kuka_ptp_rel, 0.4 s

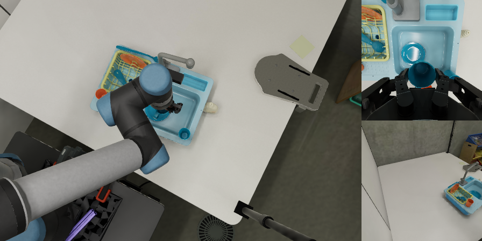R joints -213 -75 118 -133 -90 -39, 488 -158 204, 0 0 -100, 9 -100 0, 52. Camera 308 -313 1191, 16 8 -98, 45 -90 0

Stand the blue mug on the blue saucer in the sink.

PTP_REL {A1 2.74, A2 8.12, A3 2.20, A4 -10.34, A5 0.01, A6 2.75}
GRIP(11.7)
